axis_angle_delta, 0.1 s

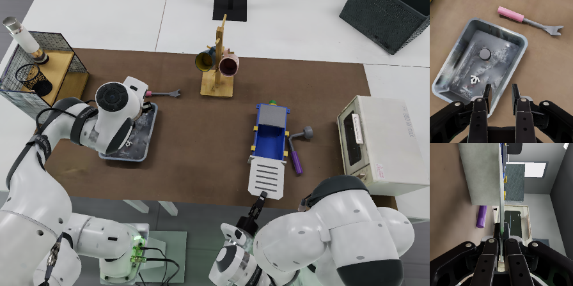R 187 -170 92, 89 -46 -8, 8 -2 100, 5. L 414 319 252, 40 18 -90, 43 -90 0, 30. Camera -40 12 1045, 41 1 -91, 6 -100 1

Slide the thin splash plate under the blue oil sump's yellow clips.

right position: 1.2 -0.4 0.7; rotation: -0.84 -0.19 0.51 1.1; gripper: 0.0
left position: 0.0 0.0 0.0; gripper: 3.0
